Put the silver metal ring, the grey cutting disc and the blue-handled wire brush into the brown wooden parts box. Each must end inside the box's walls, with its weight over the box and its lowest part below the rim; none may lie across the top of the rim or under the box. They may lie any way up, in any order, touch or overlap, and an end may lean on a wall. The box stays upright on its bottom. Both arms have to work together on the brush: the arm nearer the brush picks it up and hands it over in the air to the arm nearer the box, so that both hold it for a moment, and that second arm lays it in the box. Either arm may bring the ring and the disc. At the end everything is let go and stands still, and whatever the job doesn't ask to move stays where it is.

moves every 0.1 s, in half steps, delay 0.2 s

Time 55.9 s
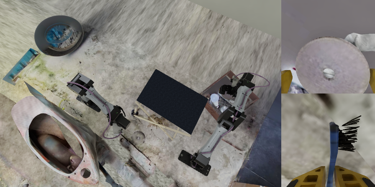C570 R460810315496600502402497481010 L657805366501598518597503476094

R502498496 L501492502
R502498496 L501492502
R502498496 L501490502
R502498496 L501490502
R502498496 L501492502
R502498496 L501492502
R502498496 L501490502
R502498496 L501490502
R502498496 L501492502
L501492502
L501490502
L501490502
L501492502
L501490502
L501492502
L501490502
L501492502
L501492502
L501492502
L501492502
L501492502
R503478498495484494490 L502458496514510502500
R506458495493466488490 L502424493526518505500
R515428486480440477490 L496378465537528509500
R518414481472422473490 L502334453550536510500
R527412472460410470490 L498328421549536511500
R532418466451406472490 L490346402543534513500
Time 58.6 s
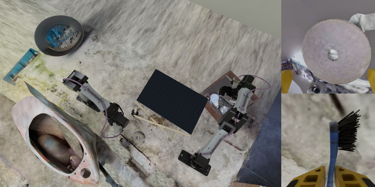C570 R463802313507600494407505464011 L654798359498598522595509470094

R541430458439406476490 L470388382532530516472
R550436454431408475490 L455420368526526521472
R558434448422412477490 L443448357524526525485
R565426443415416477490 L440460352525528526500
R571418441407418478490 L433476350527532525500
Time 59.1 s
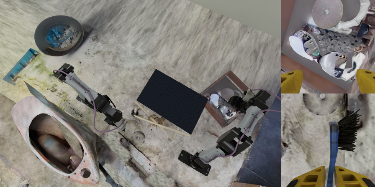C570 R467787307532591474436501423011 L650775336498592539586521454067

R573412441401422480490 L429486351528534527500
R575406443395428482490 L423496353527538525500
R577398446391430483490 L421500354525542523500
R576390447387436483490 L418512356523550523500
R574382451382440484490 L416520358521556524500
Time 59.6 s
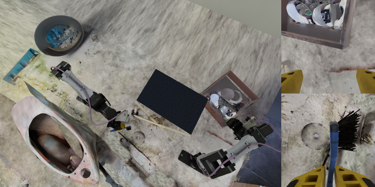C570 R477775296559565452479455413011 L637771298498585552564541435067

R570380457382446487490 L422530368519564531500
R568384461381452490490 L428536379518568537500
R560394469390460491490 L432532391519568538500
R551400478397466491490 L433524400521568537500
R539414488417474490490 L431514407515568526500
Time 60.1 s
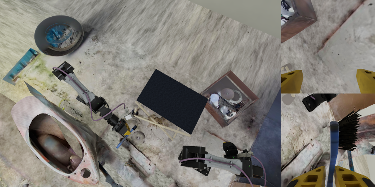C570 R487759286577530444500411454011 L625777264515582555517553417067

R531426494433480491490 L425510409507568520500
R521446501454486490490 L416510413494572515500
R515462503471490492490 L411506420483574513500
R511474504483492491490 L406502433474578515500
R508482504490494493490 L405498445472584516500
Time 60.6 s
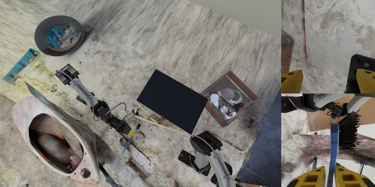C570 R492749283584508446504400491010 L615780241534583545464556425067

R507488502492496493490 L398490459473588523500
R507492502494496495490 L393484469475592527500
R507494502496496495490 L378472485481586537500
R507494502496496495490 L362460497485582547500
R507494502496496495490 L347450524497566558500
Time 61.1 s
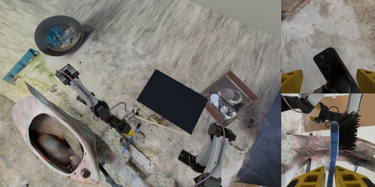C570 R493747284585503447503400497010 L591778226536593493412531463067

R507494502496496495490 L337444547508552567500
R507494502498496494490 L333442568523538576500
R507494502498496494490 L328444578532528581500
R507494502498496494490 L326448588536524590500
R507494502498496494490 L322446593537524598500
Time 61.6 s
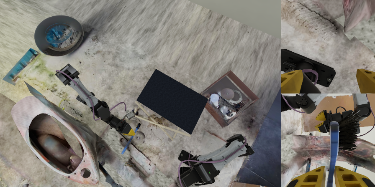C570 R493747284585503447503400498011 L561768232491598484401492509067

R507494502498496494490 L323438595539526606500
R507496502498496494490 L329434593540528608500
R504498502 L334428589539528604500
L337414590537532605500
L343408585535532599500
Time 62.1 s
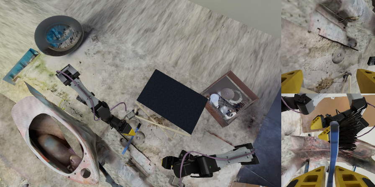C570 R494746284585501448501400499011 L533762249440579510423439518067

L352404580536532596500
L366404575532530588500
L377408574530530585500
L397408563526526581500
L413406557524524577500
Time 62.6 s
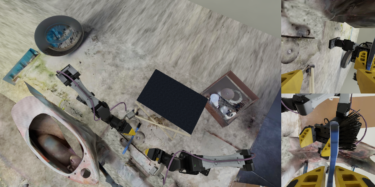C570 R494745284586500449500400500011 L510758262418546534456411512067

L438410545519518568500
L458408537516516563500
L479418526510512550500
L493434518506508538500
L503448513503508528500
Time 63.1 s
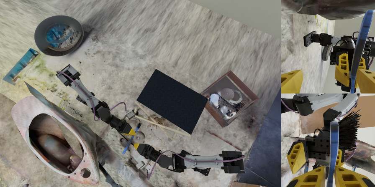C570 R494746284586500449500400499011 L493754271413514548484401502067

L504464512502506519500
L506474511501506514500
L506480511500504513500
L506480511500504513500
L504480509500504513500
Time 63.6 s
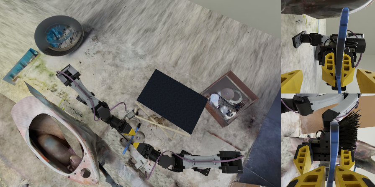C570 R494746284586500449500400499011 L492749272413506549493400500067

L504480509500504513500
L503480508500504510500
L503482508500504510500
L503482508500504510500
L503482508500504510500
L503482508500504510500
L503482508500504510500
L503484508500504510500
L503488508499504508500
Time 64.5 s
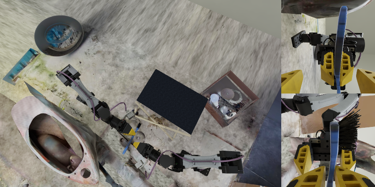C570 R494746284586500449500400499011 L492748272413505549494400499067

L504494505
L502498503
hold
hold
hold
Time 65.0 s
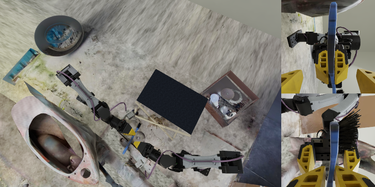C570 R494746284586500449500400499011 L493746273414502551498400499067

L487500510498500501490
L472496516498500501490
L457494523498500501484
L447482520499496506489
L454470512499494508484
L464470505500494510490
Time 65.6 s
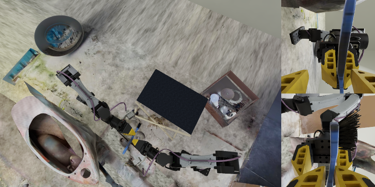C570 R494746284586500449500400499011 L490749277416505554494400500049

L476472498499492508486
L482480496500494507491
L486480495499494506495
L488484494499494506500
L488482494501494504500
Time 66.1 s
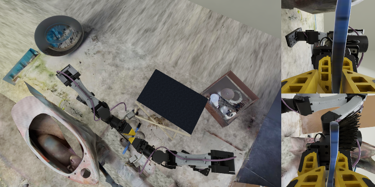C570 R494746284586501449500400499011 L485748279415503553496400500028

L489484496501496504500
L489484496500496503472
L489484496500496503472
R500490500 L489492496500496500489
R500490500 L489492496500496500490
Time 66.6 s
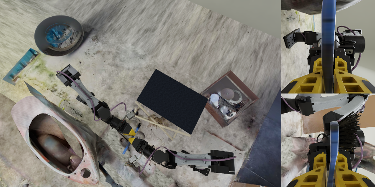C570 R494747284586502449501400498011 L485747278415501553498400500011

R500490500 L489492496500496500490
R500490500 L489492496
R500490500 L490492497
R500490500 L492492496
R500490500 L492492496
R500490500 L490492497
R500492500 L489492496
R500492500 L492492496
R500492500 L490492497
R500492500 L490492497
R500492500497500500540 L492494496
R500492500497500500540 L492492496
R501492502499500498530 L492492496
R500492500 L490492497
R500492500 L492492496
R501494502 L492492496
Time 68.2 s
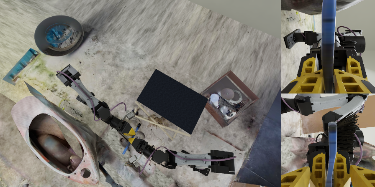C570 R494747284586501449500400498049 L485747278415502553498400500011

R500494500 L492492496
R500494500 L492492496
R501494502 L492492496
R500494500 L492492496
R501496502 L492492496
R501494502 L493492498
R500494500 L496496498
R501496502
R501496502
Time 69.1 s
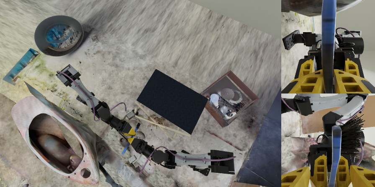C570 R494747284586501449500400499049 L484746278414501552498400500011

R501496502
R501496502
R501496502
R501496502
R501496502
R500496500
R500496500
hold
R501496502
R501496502
hold
R500496500
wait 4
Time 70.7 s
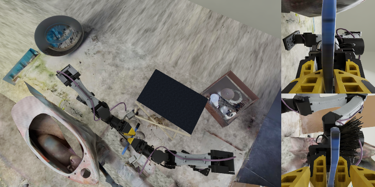C570 R494746284586500449500400499049 L484746278414502551498400500011

hold
hold
hold
hold
hold
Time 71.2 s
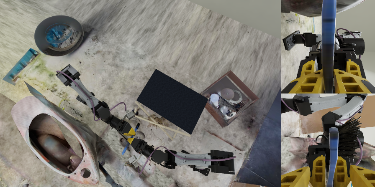C570 R494746284586501449500400499049 L484746278414502551498400500011

hold
R488500507 L523502487503502488490
R474500515 L547506472506504475490
R450502530 L584512451514502459490
R430516541 L610526436520502444490
R430532541506500508500 L627562436527498429490
R441538538507498510500 L633600441533496414490
